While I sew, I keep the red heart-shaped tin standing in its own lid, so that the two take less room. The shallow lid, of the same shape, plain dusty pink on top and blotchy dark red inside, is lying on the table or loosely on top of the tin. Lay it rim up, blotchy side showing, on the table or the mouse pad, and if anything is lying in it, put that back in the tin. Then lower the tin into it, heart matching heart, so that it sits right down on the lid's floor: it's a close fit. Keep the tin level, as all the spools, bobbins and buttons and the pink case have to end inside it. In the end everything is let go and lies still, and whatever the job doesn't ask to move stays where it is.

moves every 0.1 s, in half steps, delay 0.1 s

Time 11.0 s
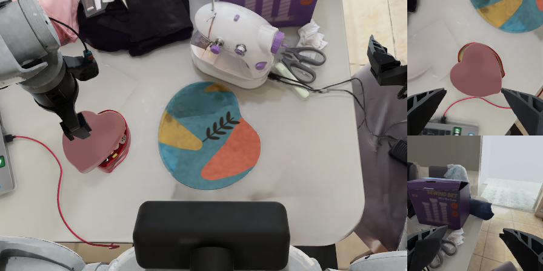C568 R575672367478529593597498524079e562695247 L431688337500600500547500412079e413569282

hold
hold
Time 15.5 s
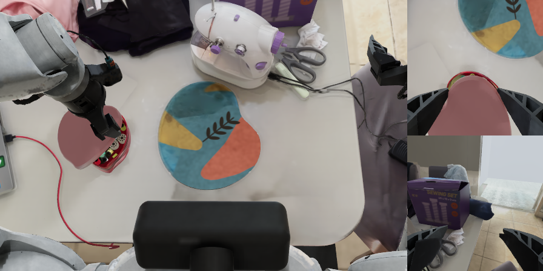C568 R573672367475527593596498527066e562695246 L444701341520598501547491412068e407578292

R449512467510470501460 L536464509496496474500
R444516461510468501471 L548470509495496466500
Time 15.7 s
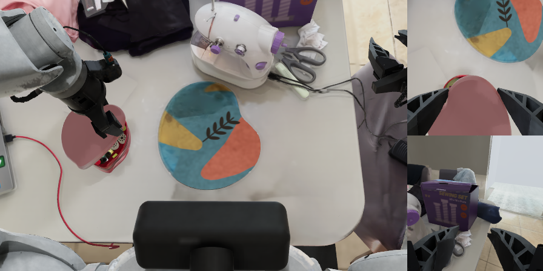C568 R567672363464523591593496537034e562695243 L448697341529596500547486413068e406579290

R442518460510468501484 L552472509495494462500
R444518461510468501495 L551474507493494463500
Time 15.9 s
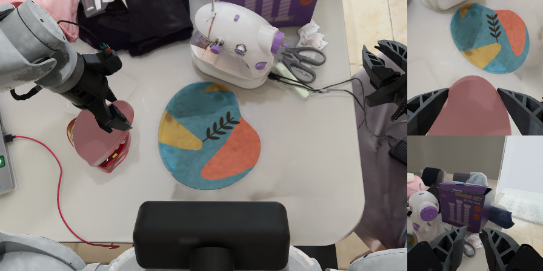C568 R561673359454519587587494548019e562695240 L454694342541591498546477414068e403581290

R442518462510466501500 L551476507493496463500
R440516460510466501500 L553476507493496463500
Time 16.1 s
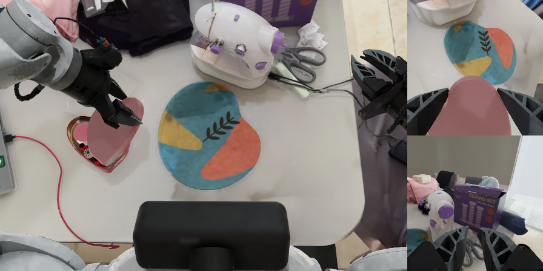C568 R555674355443515581581492559018e562694237 L459691342553584496544469416068e400584290

R440516460510466501500 L551476507493494463500
R440516462510466499500 L551474507493494463500
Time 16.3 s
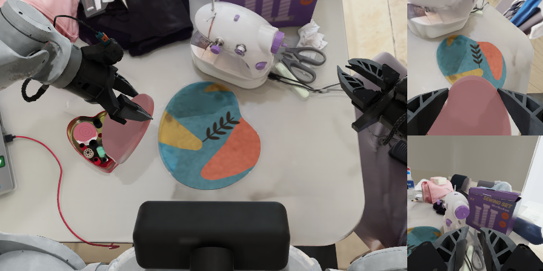C568 R547676350431511572571488570018e563694236 L466688343567574495539459418068e397588291

R440514462512466498500 L551476505493494465500
R438512462512464500500 L551476505493496465500
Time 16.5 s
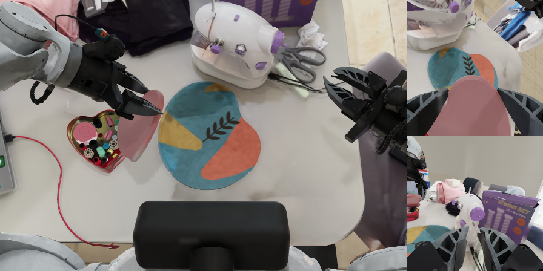C568 R542677347425509565563485576018e564694236 L470685343574567495536454419068e395591292

R438514462510464501500e537488493 L551476505493496463500
R440512462512466500500e548484493 L551476505491494463500
